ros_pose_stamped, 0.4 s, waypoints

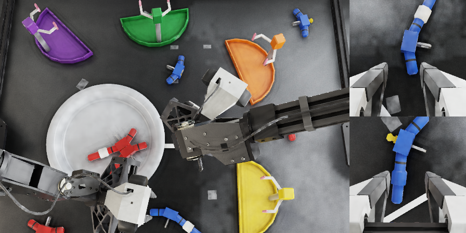R 45 -64 55, 38 -19 -91, -54 -84 -5, 37. L -128 50 62, -9 -62 -78, -98 19 -4, 34. Camera -160 2 802, 28 0 -96, 0 -100 0
right_pose: {position: {x: 0.0449, y: -0.0642, z: 0.0555}, orientation: {x: 0.935, y: -0.282, z: 0.214, w: 0.036}}
right_gripper: {position: 0.0369}
left_pose: {position: {x: -0.1281, y: 0.0501, z: 0.0622}, orientation: {x: 0.594, y: -0.732, z: 0.224, w: 0.246}}
left_gripper: {position: 0.0337}

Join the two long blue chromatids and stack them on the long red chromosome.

right_pose: {position: {x: 0.0462, y: -0.0443, z: 0.0527}, orientation: {x: 0.909, y: -0.327, z: 0.245, w: 0.084}}
right_gripper: {position: 0.0381}
left_pose: {position: {x: -0.1380, y: 0.0501, z: 0.0488}, orientation: {x: 0.664, y: -0.681, z: 0.218, w: 0.220}}
left_gripper: {position: 0.0340}
